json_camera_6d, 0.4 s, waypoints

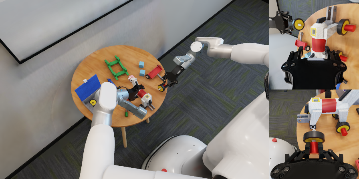R 169 -26 1004, -65 74 17, -65 -66 37, 15. L 22 15 934, 54 -7 84, -51 77 39, 54. Camera 932, 0 -50 -86
{"right": {"position": [0.169, -0.026, 1.004], "rotation": [-0.386, -0.129, -0.913, -0.653, -0.661, 0.369], "gripper": 0.015}, "left": {"position": [0.022, 0.015, 0.934], "rotation": [0.671, 0.640, -0.374, -0.511, 0.765, 0.392], "gripper": 0.054}}

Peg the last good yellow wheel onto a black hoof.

{"right": {"position": [0.170, -0.024, 1.005], "rotation": [-0.389, -0.127, -0.912, -0.656, -0.657, 0.371], "gripper": 0.000}, "left": {"position": [0.021, 0.026, 0.948], "rotation": [0.659, 0.652, -0.375, -0.537, 0.757, 0.371], "gripper": 0.055}}
